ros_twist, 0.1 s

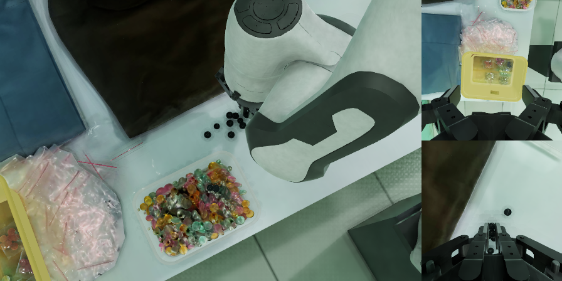R 334 -114 34, -2 -1 -100, -91 -41 2, 9. L 324 308 313, -1 -1 -100, -100 -2 1, 85. Camera 138 66 854, 21 -12 -97, -48 -88 0

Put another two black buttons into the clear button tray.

right_twist: {linear: {x: -0.089, y: 0.139, z: 0.096}, angular: {x: -0.01, y: -0.03, z: 0.38}}
right_gripper: {position: 0.000}
left_twist: {linear: {x: 0.000, y: 0.000, z: 0.000}, angular: {x: 0.00, y: 0.00, z: 0.00}}
left_gripper: {position: 0.085}
